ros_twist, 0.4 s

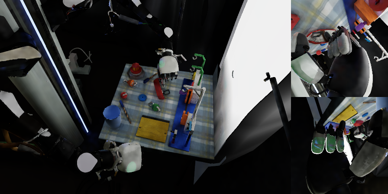R 350 -300 113, -34 83 -45, -92 -18 36, 65, tips 47 123 71, 58 37 85, 27 85 -4, 45 78 -12, 57 81 -32. L 447 138 36, -48 -20 -85, 38 -92 0, 49, tips 36 -110 75, 40 -38 82, 18 -76 6, 34 -76 -8, 48 -75 -21. Camera 505 -573 815, -13 59 -79, 98 21 0

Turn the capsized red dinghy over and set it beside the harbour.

right_twist: {linear: {x: 0.000, y: 0.000, z: 0.000}, angular: {x: 0.00, y: 0.00, z: 0.00}}
right_gripper: {position: 0.071}
right_thumb: {thumb_x: 0.000, thumb_y: 0.000, thumb_z: 0.000}
right_index: {index_x: 0.000, index_y: 0.000, index_z: 0.000}
right_middle: {middle_x: 0.000, middle_y: 0.000, middle_z: 0.000}
right_ring: {ring_x: 0.000, ring_y: 0.000, ring_z: 0.000}
right_little: {little_x: 0.000, little_y: 0.000, little_z: 0.000}
left_twist: {linear: {x: 0.000, y: 0.000, z: -0.005}, angular: {x: -0.02, y: 0.01, z: 0.01}}
left_gripper: {position: 0.010}
left_thumb: {thumb_x: 0.002, thumb_y: 0.014, thumb_z: -0.002}
left_index: {index_x: 0.001, index_y: -0.014, index_z: -0.004}
left_middle: {middle_x: 0.000, middle_y: 0.000, middle_z: 0.000}
left_ring: {ring_x: 0.000, ring_y: 0.000, ring_z: 0.000}
left_little: {little_x: 0.000, little_y: 0.000, little_z: 0.000}
